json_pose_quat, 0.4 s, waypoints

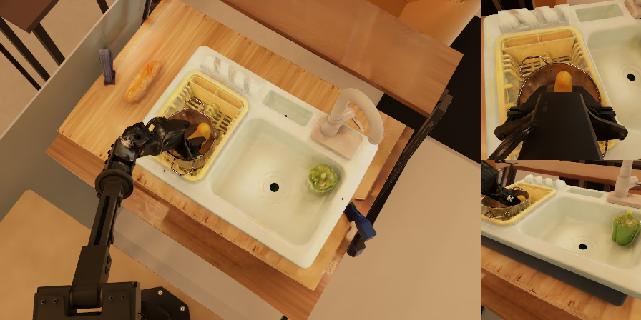R 316 121 94, 66 -21 -72, -23 -97 7, 36. Camera 126 -110 854, 25 17 -95, 55 -83 0
{"arm": {"position": [0.316, 0.121, 0.094], "rotation": [0.075, 0.922, -0.097, 0.366], "gripper": 0.036}}

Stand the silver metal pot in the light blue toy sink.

{"arm": {"position": [0.316, 0.120, 0.118], "rotation": [0.077, 0.926, -0.095, 0.358], "gripper": 0.035}}
